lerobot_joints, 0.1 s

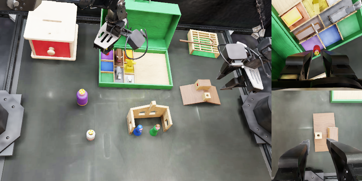R joints -20 -31 46 8 55 -24, 67 -221 151, 0 34 -94, 100 1 0, 32. L joints 35 22 4 0 65 68, 253 118 50, -3 -1 -100, -85 52 2, 15. Camera -260 191 700, 46 -21 -86, -10 -98 19
{"right_j1.pos": -19.5, "right_j2.pos": -31.2, "right_j3.pos": 46.4, "right_j4.pos": 7.6, "right_j5.pos": 55.0, "right_j6.pos": -24.1, "right_grip.pos": 60, "left_j1.pos": 35.3, "left_j2.pos": 22.3, "left_j3.pos": 3.8, "left_j4.pos": 0.0, "left_j5.pos": 64.9, "left_j6.pos": 67.7, "left_grip.pos": 28}

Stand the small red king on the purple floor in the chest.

{"right_j1.pos": -19.5, "right_j2.pos": -31.2, "right_j3.pos": 46.4, "right_j4.pos": 7.6, "right_j5.pos": 55.0, "right_j6.pos": -24.1, "right_grip.pos": 59, "left_j1.pos": 35.7, "left_j2.pos": 21.9, "left_j3.pos": 3.0, "left_j4.pos": 0.1, "left_j5.pos": 64.8, "left_j6.pos": 67.8, "left_grip.pos": 0}
